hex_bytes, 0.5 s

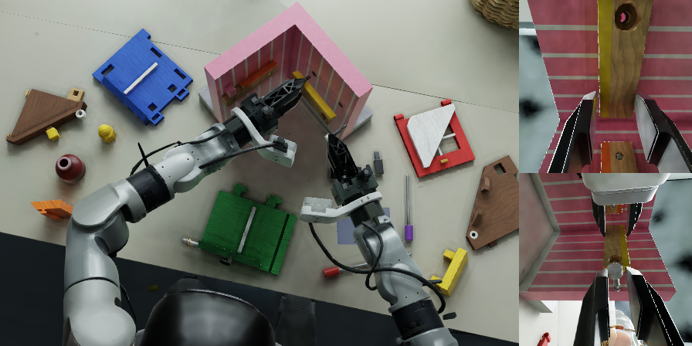R 111 805 259, -39 4 92, 1 -100 5, 13. L 64 803 345, 80 2 60, -1 100 -1, 30. Camera 936, 0 97 25, 100 0 0

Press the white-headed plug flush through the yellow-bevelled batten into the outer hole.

8077FB8008088067E7FFF8008008357FC8007E5FFF
